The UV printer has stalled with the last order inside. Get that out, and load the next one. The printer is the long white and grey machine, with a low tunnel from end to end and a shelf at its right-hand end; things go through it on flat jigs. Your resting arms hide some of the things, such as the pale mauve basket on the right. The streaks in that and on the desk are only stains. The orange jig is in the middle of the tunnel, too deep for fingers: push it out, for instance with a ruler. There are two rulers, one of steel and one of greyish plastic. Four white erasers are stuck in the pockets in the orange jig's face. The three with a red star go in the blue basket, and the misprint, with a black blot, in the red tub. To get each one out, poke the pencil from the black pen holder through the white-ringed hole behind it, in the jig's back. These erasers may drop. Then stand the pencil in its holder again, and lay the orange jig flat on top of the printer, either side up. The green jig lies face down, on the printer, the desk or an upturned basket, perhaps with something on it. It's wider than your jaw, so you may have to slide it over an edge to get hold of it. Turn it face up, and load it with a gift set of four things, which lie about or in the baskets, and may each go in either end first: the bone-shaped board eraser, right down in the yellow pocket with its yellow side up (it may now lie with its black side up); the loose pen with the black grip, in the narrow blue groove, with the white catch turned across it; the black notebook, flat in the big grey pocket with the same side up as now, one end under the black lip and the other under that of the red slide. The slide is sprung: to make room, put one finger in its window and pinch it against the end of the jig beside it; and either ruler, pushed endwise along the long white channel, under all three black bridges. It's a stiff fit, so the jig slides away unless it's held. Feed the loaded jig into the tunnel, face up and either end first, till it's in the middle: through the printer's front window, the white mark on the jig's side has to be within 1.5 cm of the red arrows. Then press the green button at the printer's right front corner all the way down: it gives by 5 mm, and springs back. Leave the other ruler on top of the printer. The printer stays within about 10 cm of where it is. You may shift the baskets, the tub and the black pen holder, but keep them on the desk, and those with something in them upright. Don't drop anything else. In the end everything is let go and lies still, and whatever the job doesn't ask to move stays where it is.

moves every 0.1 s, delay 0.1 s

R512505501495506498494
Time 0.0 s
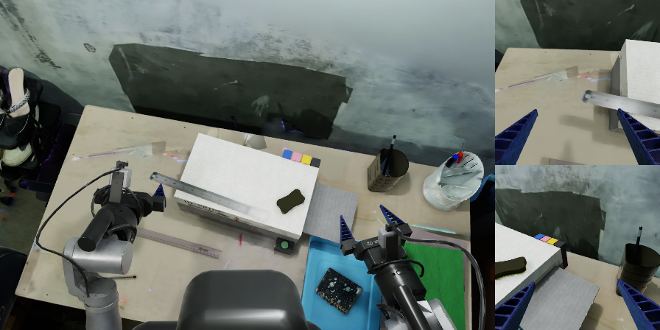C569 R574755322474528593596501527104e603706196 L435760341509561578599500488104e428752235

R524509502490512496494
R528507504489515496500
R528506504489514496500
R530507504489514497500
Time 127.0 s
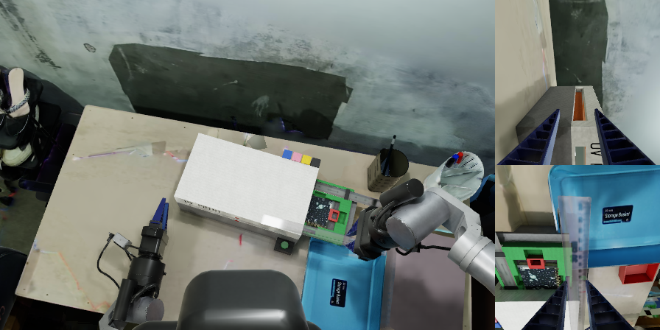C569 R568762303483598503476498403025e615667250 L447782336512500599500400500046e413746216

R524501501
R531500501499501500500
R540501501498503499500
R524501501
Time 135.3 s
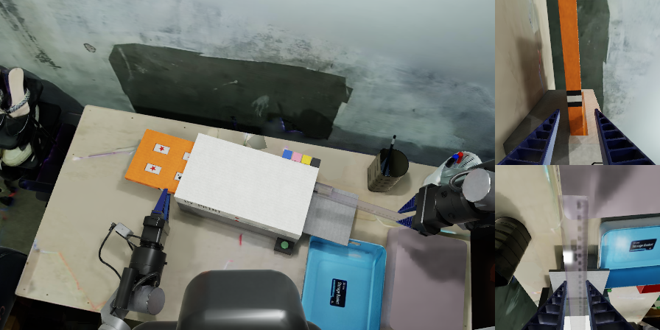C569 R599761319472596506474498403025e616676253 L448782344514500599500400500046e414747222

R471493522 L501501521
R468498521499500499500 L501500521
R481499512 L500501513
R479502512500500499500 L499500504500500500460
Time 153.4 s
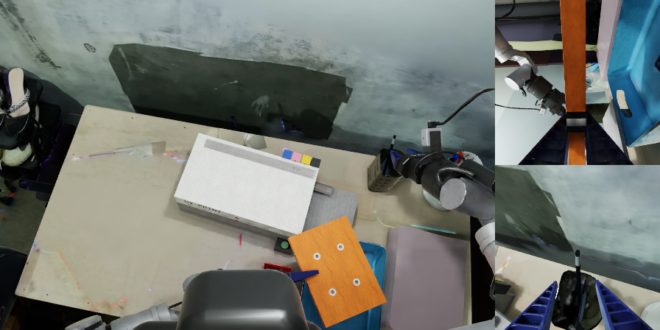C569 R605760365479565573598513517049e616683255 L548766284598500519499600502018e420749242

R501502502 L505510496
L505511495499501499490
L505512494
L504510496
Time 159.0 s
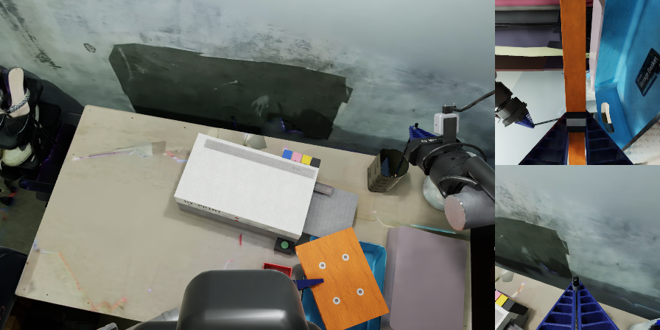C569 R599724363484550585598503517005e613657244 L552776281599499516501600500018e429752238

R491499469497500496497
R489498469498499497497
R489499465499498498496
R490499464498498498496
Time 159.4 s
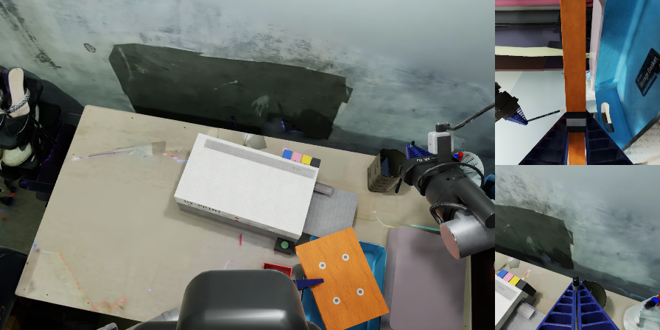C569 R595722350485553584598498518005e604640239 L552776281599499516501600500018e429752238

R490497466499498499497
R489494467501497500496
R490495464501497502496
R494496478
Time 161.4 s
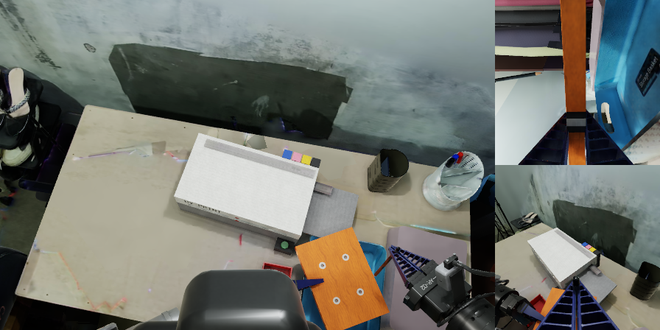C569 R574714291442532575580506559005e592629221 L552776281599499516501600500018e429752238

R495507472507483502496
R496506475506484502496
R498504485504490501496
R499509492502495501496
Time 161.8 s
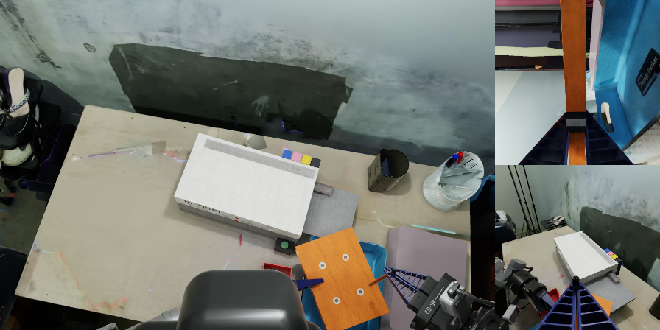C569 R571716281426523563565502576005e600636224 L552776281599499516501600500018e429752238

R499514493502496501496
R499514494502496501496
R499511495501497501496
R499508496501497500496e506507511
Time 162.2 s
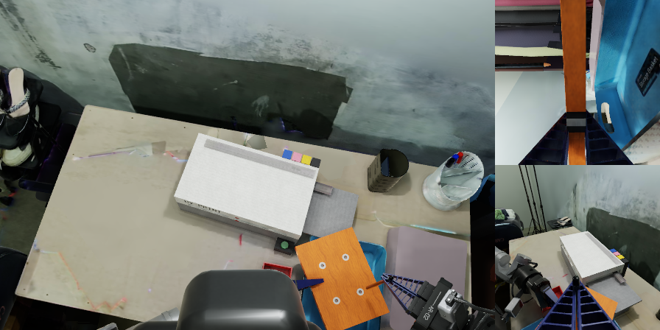C569 R571721278422521559561501580005e605641227 L552776281599499516501600500018e429752238

R499507497e504505511
R500507499
R500507500
R500507501
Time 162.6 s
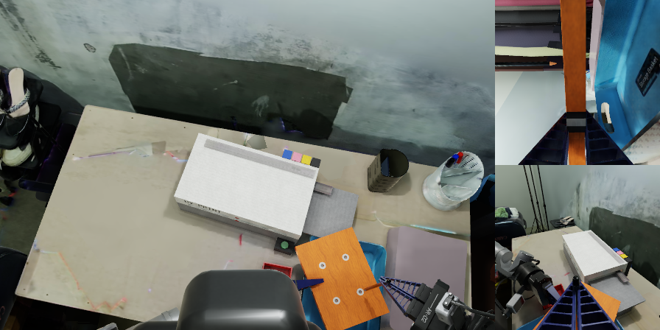C569 R571724277421520558559500581005e607643229 L552776281599499516501600500018e429752238

R500507500
R500504500
Re501501506
Re500500505
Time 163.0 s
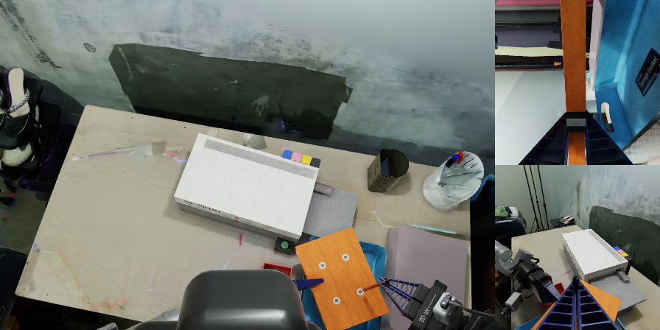C569 R571725277421521558559500581005e608644230 L552776281599499516501600500018e429752238

hold
hold
hold
R499503499
R499506499
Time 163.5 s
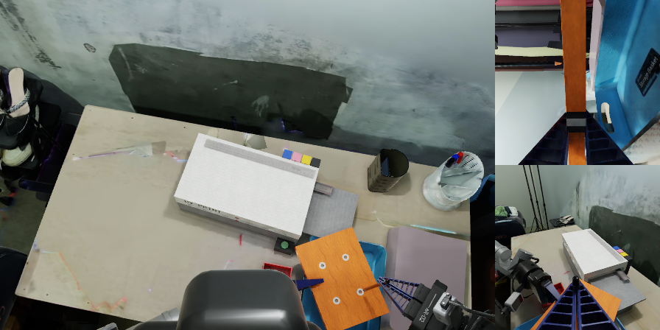C569 R571726277421520558559500581005e608644231 L552776281599499516501600500018e429752238

R499507499
R500505499
R500505500
R500506500
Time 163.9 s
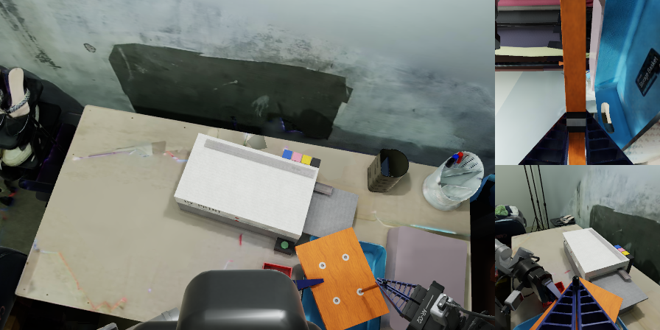C569 R570728277421520558559500581005e609646232 L552776281599499516501600500018e429752238

R500507500
R501506500e503505508
R501506500e503505509
R500507499
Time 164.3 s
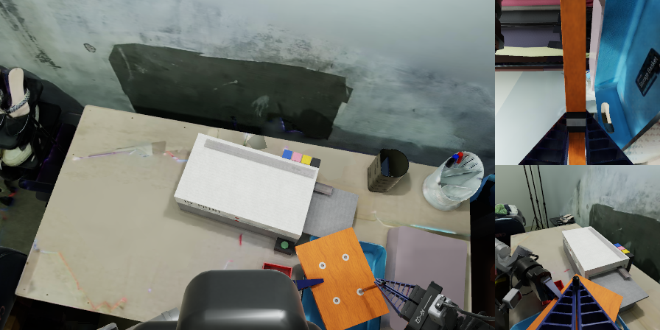C569 R570730277421520558559500581005e610648233 L552776281599499516501600500018e429752238

R500507500
R500506500
R501506500
R501507500
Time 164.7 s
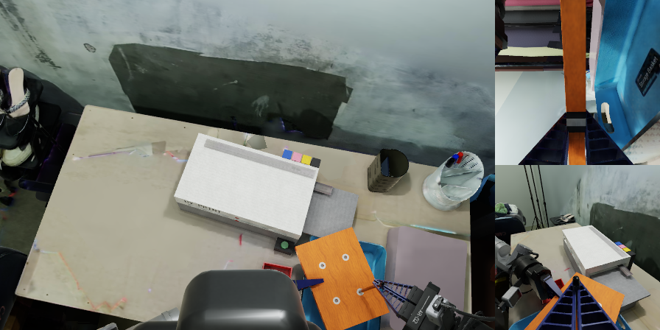C569 R570733277421520558559500581005e611650235 L552776281599499516501600500018e429752238

R501508500
R500506500
R500503500
hold
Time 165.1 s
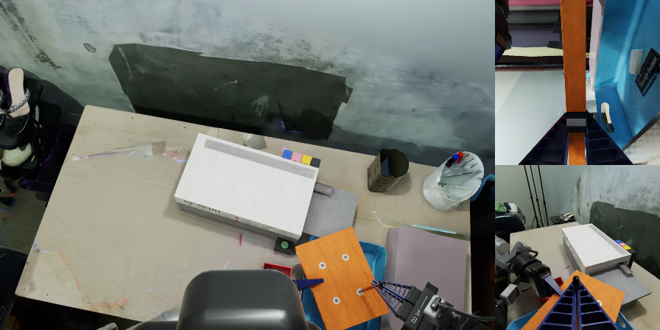C569 R570735277421520558559500581005e612652235 L552776281599499516501600500018e429752238

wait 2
R500486500
R500471500
R500474500
R499485500
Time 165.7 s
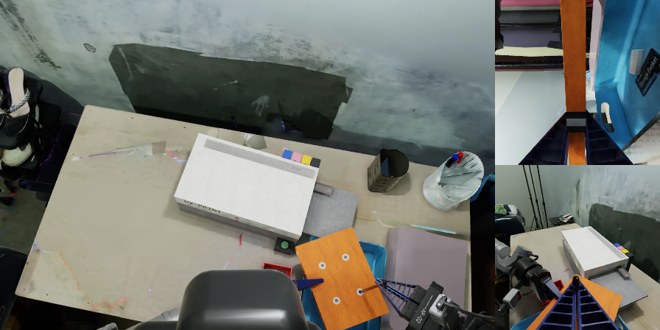C569 R571728277421521558559500580005e609647234 L552776281599499516501600500018e429752238

R485493494
R475497490
R478499491
R483500493499500501496
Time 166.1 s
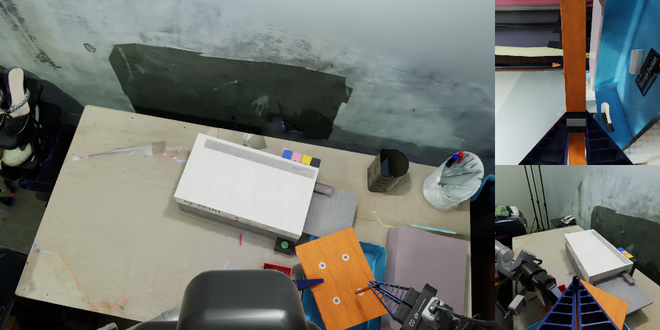C569 R565726275421520558559500581005e607643233 L552776281599499516501600500018e429752238

R484500493
R485500493
R488500495
R491500496
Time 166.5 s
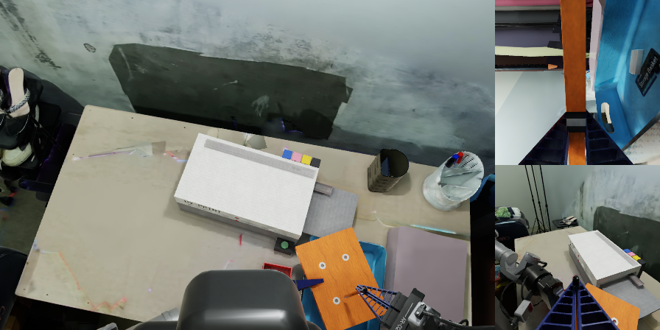C569 R558726273421520558559500580005e607643233 L552776281599499516501600500018e429752238

R493499496e500501507
R495499497e500501507
R496502499
R498505500
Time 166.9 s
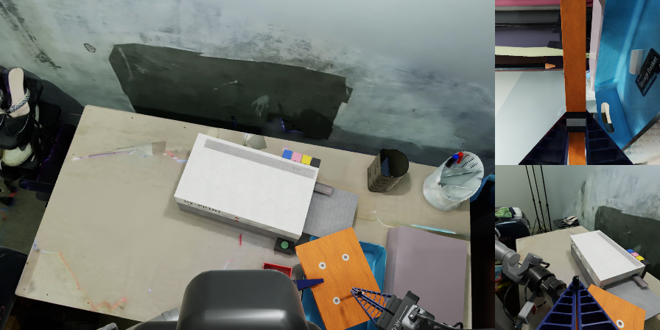C569 R556726272421521558559500581005e607643235 L552776281599499516501600500018e429752238

R498506499
R499504499
hold
hold
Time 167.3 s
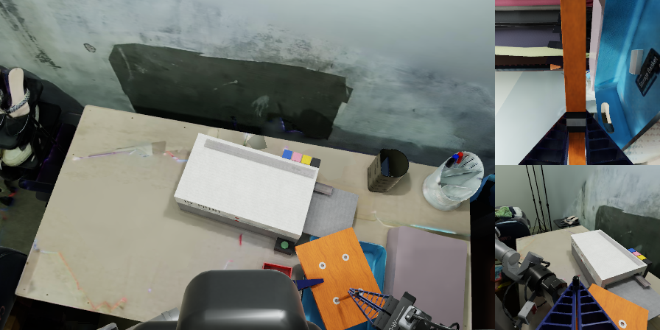C569 R555728272421520558559501581005e608644235 L552776281599499516501600500018e429752238

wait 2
R500503500
R500505501
R500505501
R500505500
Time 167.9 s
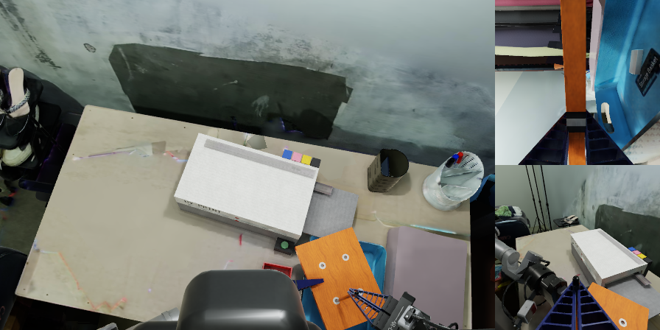C569 R556729272421521558559501581005e609646235 L552776281599499516501600500018e429752238

R500506500
R500507500
R500506500
R500506500
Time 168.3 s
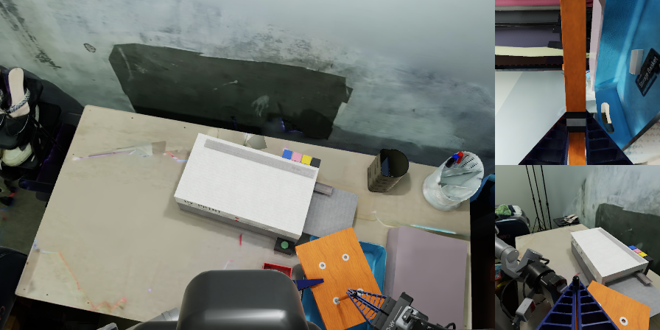C569 R556732272421520558559501581005e610648235 L552776281599499516501600500018e429752238

R500507500
R500507500
R500506500
R500503500
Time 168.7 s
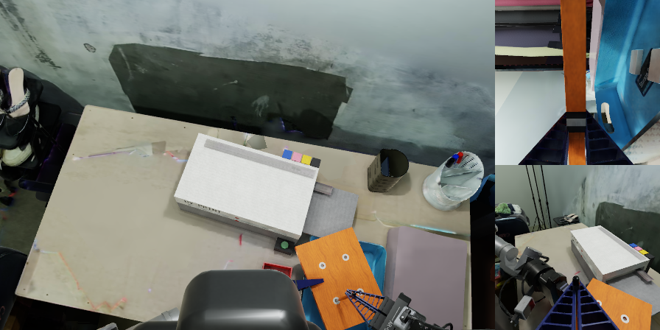C569 R555735272421520558559501581005e611651236 L552776281599499516501600500018e429752238

Re501504505
Re501503504
hold
hold
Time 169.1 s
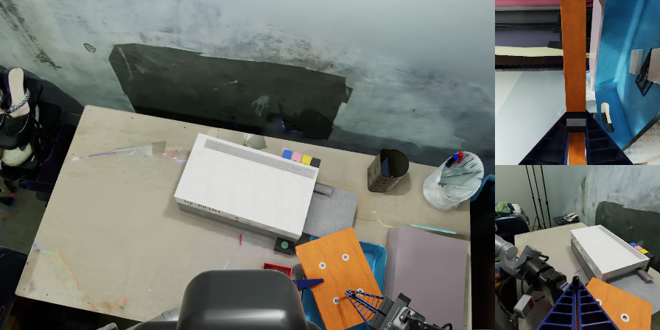C569 R556735272421521558559500581005e611651237 L552776281599499516501600500018e429752238

hold
R500485500
R500470501
R499473501 L499502501
R499485500
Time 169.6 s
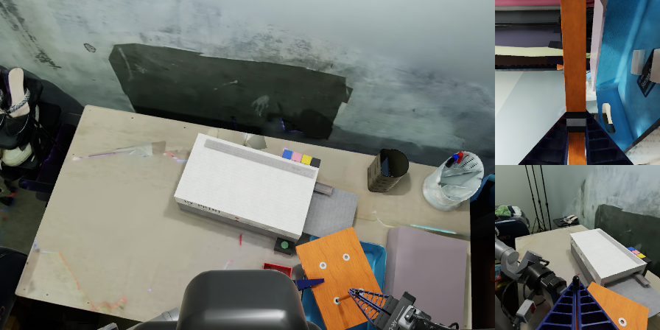C569 R556727272421521558559500580005e608645236 L552775281599499516501600500018e429752238

R503493514
R507498528
R506499528
R506499528501500501497
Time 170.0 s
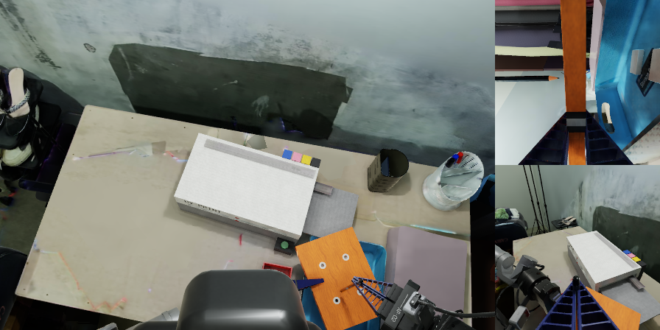C569 R558726278421521558560501580005e606642237 L552775281599499516501600500018e429752238

R508500530
R507499527
R505499523
R504500520
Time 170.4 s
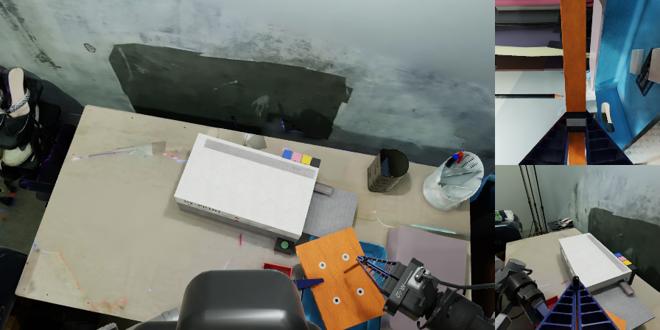C569 R561726289421520558560502580005e607644237 L552776281599499516501600500018e429752238

R504500517
R503500513
R502500511
R502499509
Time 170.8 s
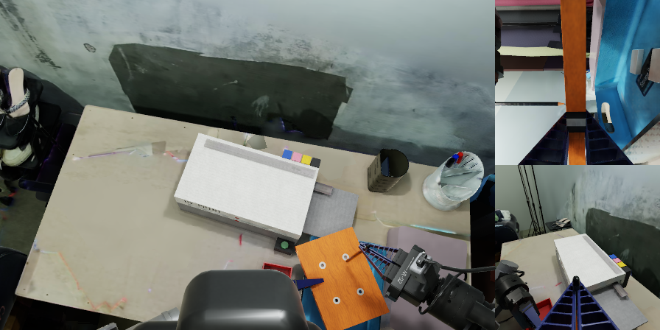C569 R563726296421520558560502580005e608646237 L552776281599499516501600500018e429752238

R502499508
R501500505
R500502503
R499505502
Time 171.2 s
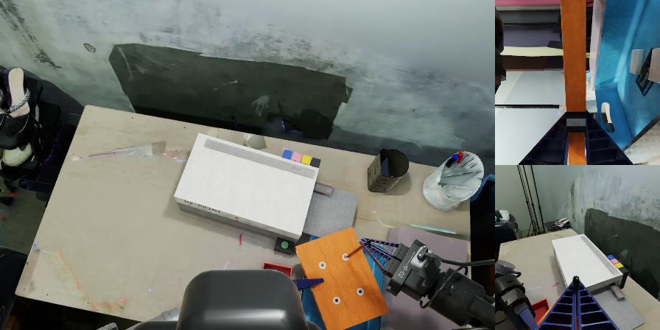C569 R564727298421520558560501580005e609647238 L552776281599499516501600500018e429752238

R499506502
R500503501
hold
hold
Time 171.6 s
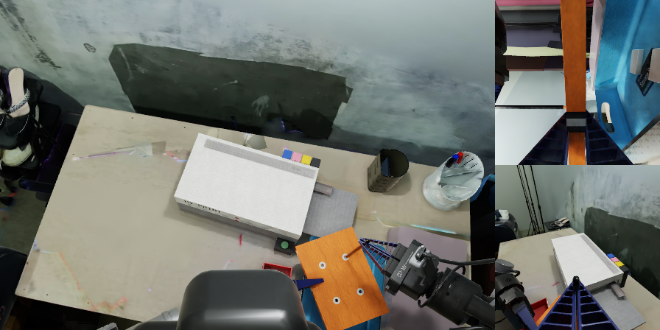C569 R564729298421520558560502580005e610648238 L552776281599499516501600500018e429752238

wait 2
R500502502
R500504503
R500505502
R500506501
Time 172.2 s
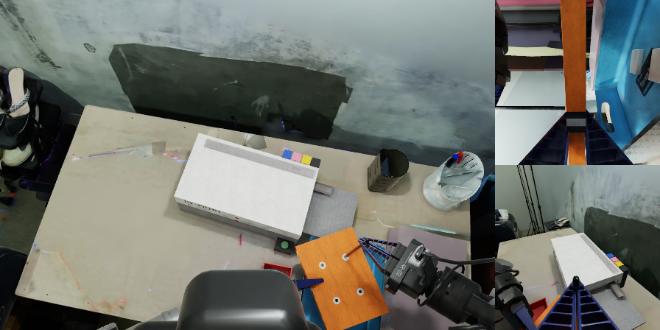C569 R564730299421519558560501580005e611649238 L552776281599499516501600500018e429752238

R500506500
R500507500
R500507500
R500507500
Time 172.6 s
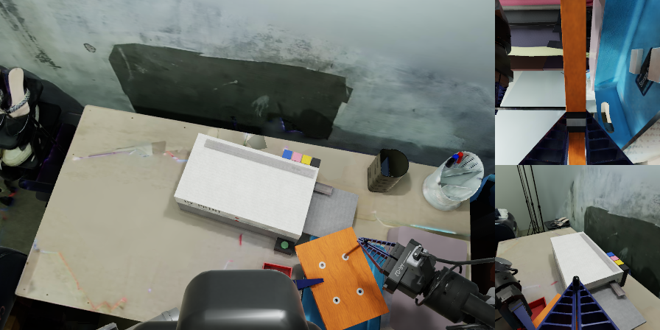C569 R564732299421519558560501580005e612651238 L552776281599499516501600500018e429752238

R501507499
R501508499
R501508499
R501506499
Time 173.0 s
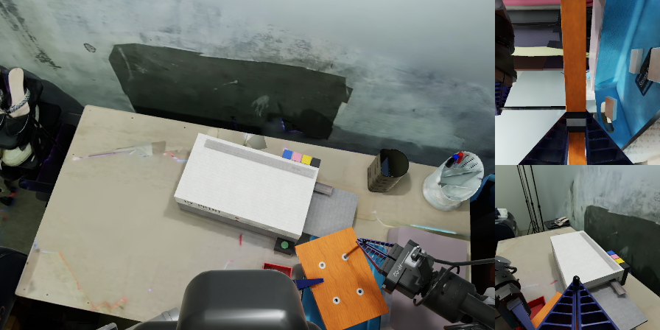C569 R564734299421519558560501580005e613654239 L552776281599499516501600500018e429752238

R501503499
hold
hold
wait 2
R500486500
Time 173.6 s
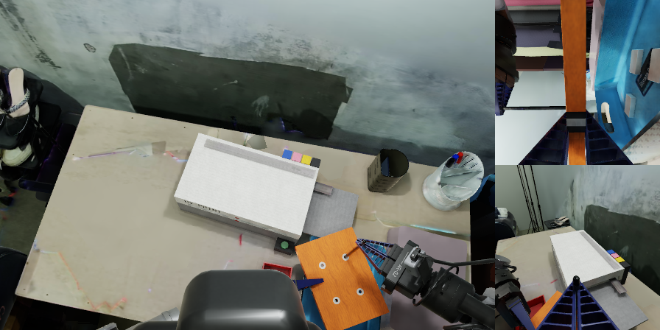C569 R564735299421519558560501580005e613654239 L552776281599499516501600500018e429752238

R499470500
R488472495501493500497 L491504499500503501490
R476481491501487501497 L481509497500506502490
R472486488501485501497 L480500496501508500490
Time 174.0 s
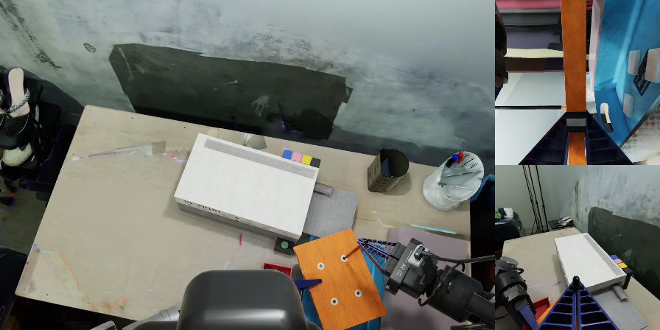C569 R561727297418520553555501584005e610647238 L550776281599499513501600500018e427751240

R473486489501485501497 L481498496501508499490
R473492489501484501497 L482499496500508499490
R472498489501484501497 L481500496500508500490
R472500489501485501497 L480502495501508501490
